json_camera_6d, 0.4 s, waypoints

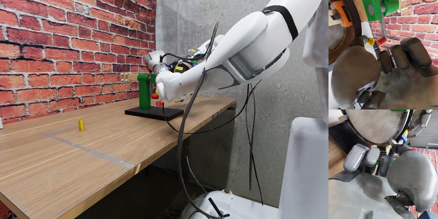R 35 -223 971, -34 41 -85, 53 -66 -53, 0, tips -53 -161 220, -56 -165 222, -30 -140 134, -6 -137 139, 10 -146 127. L -12 -206 888, -2 16 99, -62 -77 12, 15, tips -55 158 215, -56 184 217, -28 153 120, -7 157 116, 12 161 110. Camera 242, 0 -98 -22
{"right": {"position": [0.035, -0.223, 0.971], "rotation": [0.778, 0.628, -0.012, 0.527, -0.663, -0.532], "gripper": 0.000, "thumb": [-0.053, -0.161, 0.220], "index": [-0.056, -0.165, 0.222], "middle": [-0.030, -0.140, 0.134], "ring": [-0.006, -0.137, 0.139], "little": [0.010, -0.146, 0.127]}, "left": {"position": [-0.012, -0.206, 0.888], "rotation": [-0.782, 0.612, -0.114, -0.622, -0.774, 0.118], "gripper": 0.015, "thumb": [-0.055, 0.158, 0.215], "index": [-0.056, 0.184, 0.217], "middle": [-0.028, 0.153, 0.120], "ring": [-0.007, 0.157, 0.116], "little": [0.012, 0.161, 0.110]}}

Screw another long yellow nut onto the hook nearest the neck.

{"right": {"position": [0.035, -0.223, 0.970], "rotation": [0.778, 0.628, -0.012, 0.527, -0.663, -0.532], "gripper": 0.000, "thumb": [-0.053, -0.160, 0.221], "index": [-0.056, -0.165, 0.221], "middle": [-0.030, -0.140, 0.134], "ring": [-0.006, -0.137, 0.139], "little": [0.010, -0.146, 0.127]}, "left": {"position": [-0.011, -0.201, 0.886], "rotation": [-0.780, 0.615, -0.115, -0.626, -0.768, 0.136], "gripper": 0.028, "thumb": [-0.058, 0.153, 0.217], "index": [-0.057, 0.187, 0.218], "middle": [-0.028, 0.153, 0.120], "ring": [-0.007, 0.157, 0.116], "little": [0.012, 0.161, 0.110]}}
